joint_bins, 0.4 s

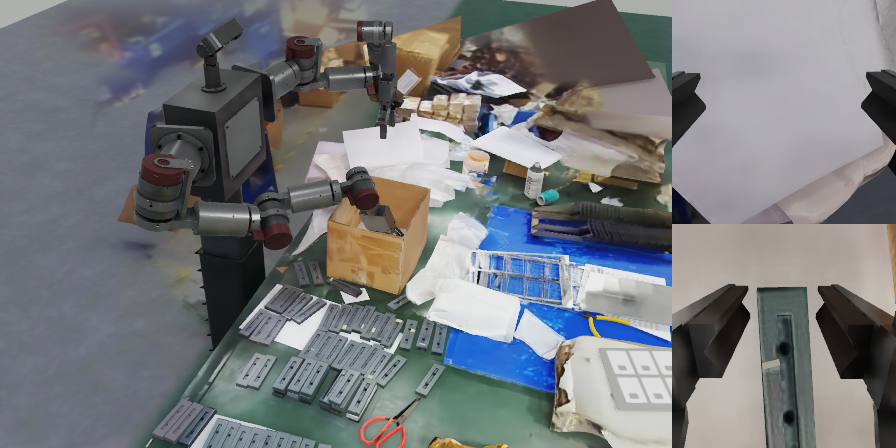R joints 166 -114 -74 -21 -5 71 -52, 454 98 48, 21 39 -90, 98 -13 17, 39. L joints 8 38 -53 -109 -102 130 -75, 323 464 244, 4 0 -100, -1 -100 0, 82. Camera 865 -1536 1285, -28 78 -56, 94 34 0

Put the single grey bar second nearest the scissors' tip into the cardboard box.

124 128 118 109 136 141 129 128 128 128 128 128 128 128 128 253
